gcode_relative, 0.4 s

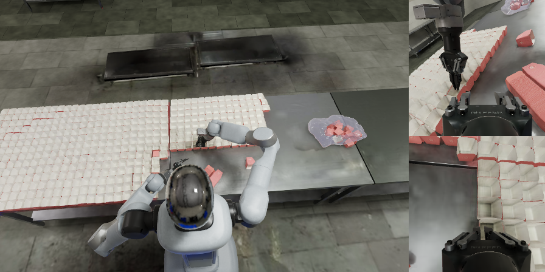R 568 -21 67, 13 42 -90, 99 0 14, 9. L 411 24 134, 59 -65 -48, -81 -47 -36, 49. Camera -186 -28 1428, 52 -4 -85, -7 -100 0

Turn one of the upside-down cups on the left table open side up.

T1 G91 G1 X-13.7 Y6.6 Z31.7 A8.1 B-5.3 C-5.6 S79.0
T2 G91 G1 X-8.7 Y51.6 Z-3.3 A5.4 B4.3 C-4.1 S48.4
